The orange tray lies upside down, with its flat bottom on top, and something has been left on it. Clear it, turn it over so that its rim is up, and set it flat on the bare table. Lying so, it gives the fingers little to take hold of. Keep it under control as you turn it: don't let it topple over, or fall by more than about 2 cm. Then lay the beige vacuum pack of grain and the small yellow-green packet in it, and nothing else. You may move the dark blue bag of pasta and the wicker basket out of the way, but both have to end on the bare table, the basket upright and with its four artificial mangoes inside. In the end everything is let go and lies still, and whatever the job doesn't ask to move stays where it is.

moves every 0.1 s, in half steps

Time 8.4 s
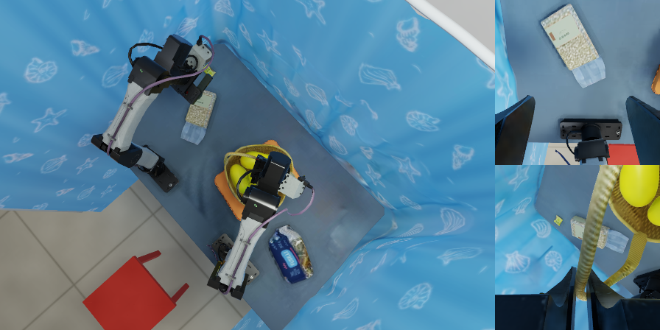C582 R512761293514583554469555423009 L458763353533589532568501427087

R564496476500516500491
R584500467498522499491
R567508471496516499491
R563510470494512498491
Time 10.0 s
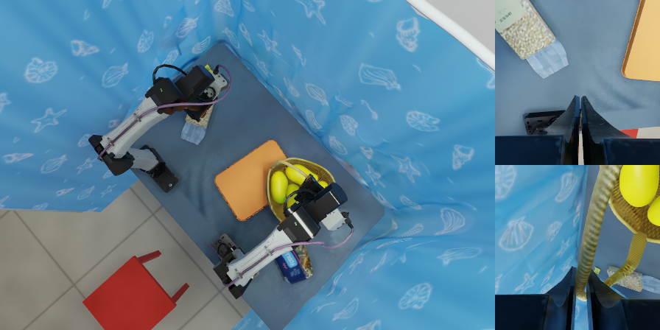C582 R550759278534582546443557441009 L467776333533593517565490425001

R581526480496512502491 L528528431493494496500
R566528486496510502491 L521516449494492495500
R566526488494508500491 L519514453494490495500
R571522488496510502491 L525518450494490495500
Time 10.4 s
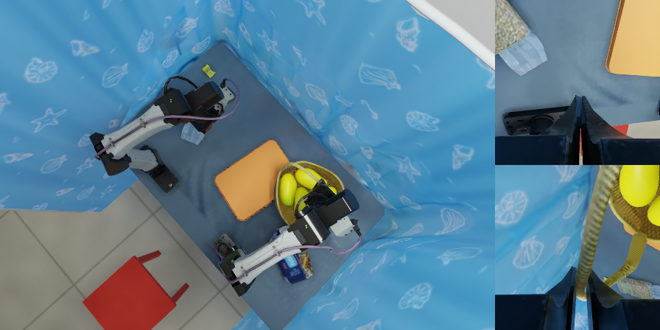C582 R557761275536582543439556445009 L471781324533594512565487425000

R585522481496514502491 L528528434493492496500
R570526484496510502491 L521518449495492496500
R565530483495510503491 L522516453495490496500
R568528483495510503491 L525518450494490498500
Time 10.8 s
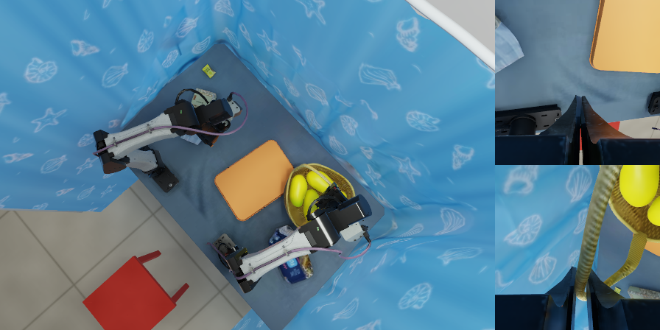C582 R568760272540582541435557450009 L475787313532595507565484426000

R583526477495514503491 L530526436493492499500
R568528480495512503491 L521520452494492500500
R564534479493512505491 L524524454494490500500
R566534476493514505491 L529532451495490503500
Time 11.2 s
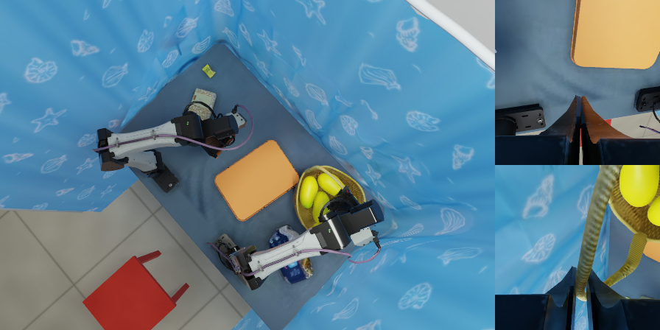C582 R576761269543582538432558455009 L479790304532595503565481426000

R582534470493518505491 L534544437492492506500
R569536473495516506491 L525534453493492505500
R565540474493516508491 L527532454493490505500
R562542474493516508491 L529532448493490505500
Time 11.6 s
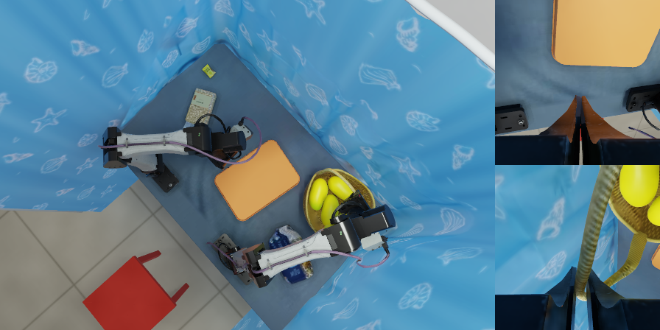C582 R585761266546581536429558459009 L483796295529596499566480428000

R572540472495518506491 L534542434493494508500
R559542475495516506491 L525534450495494506500
R549548477495516506491 L525534453495492506500
R541552483495514506491 L528532450495492506500
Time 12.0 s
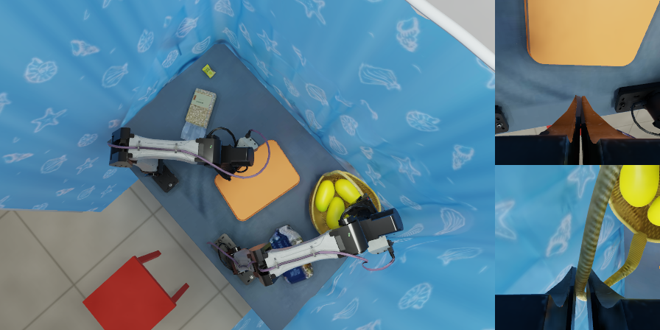C582 R590763264547582533427557463009 L488801286526597496567479428000

R542558486496516505491 L531542434495494509500
R539560486495514506491 L525532447496494507500
R530558484493512505491 L529526448496492505500
R524548484495508503491 L534522445496492502500
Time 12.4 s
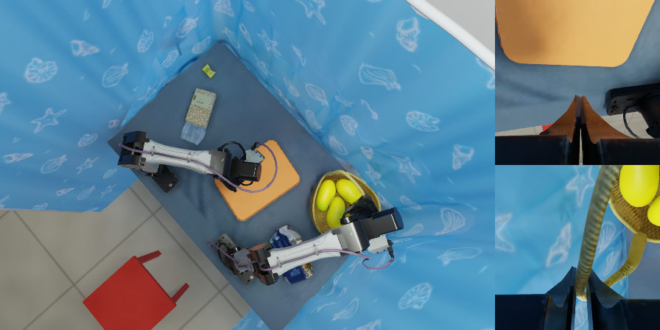C582 R593768264547582531425556465009 L491808276520598494568482429000

R523550486495508503491 L541530432496494505500
R519538485496508502491 L533520447496494502500
R517532483494506500491 L535520448497492503500
R514530483496506499491 L536520444496492505500
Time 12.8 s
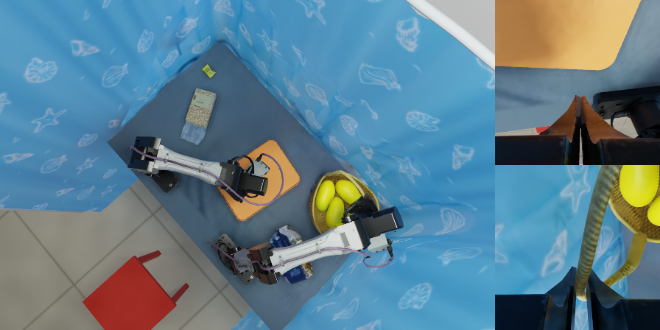C582 R594772265546583531424555465009 L495813268517598493569483430000

R514530483496506499491 L543528429495494506500
R511528481496506499491 L530524444496496505500
R509518481496506499491 L526524446498494506500
R509514481497506497491 L530524441498494506500
